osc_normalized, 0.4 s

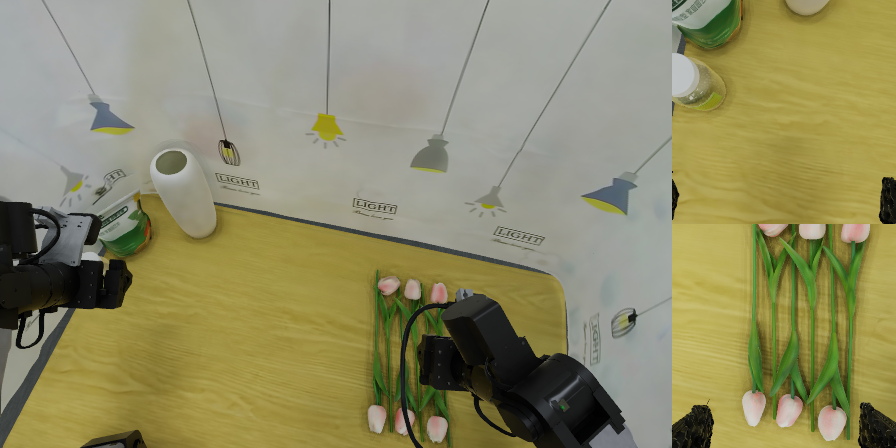R 189 -182 233, 38 17 -91, 4 -98 -17, 70. L 257 359 270, 46 0 -89, 1 -100 0, 94. Camera 25 -14 895, 50 1 -87, 7 -100 2

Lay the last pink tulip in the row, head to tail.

[-0.126, -0.170, 0.291, 0.009, -0.137, -0.013, -0.86, 0.000, 0.000, 0.000, 0.000, 0.000, 0.000, -1.00]
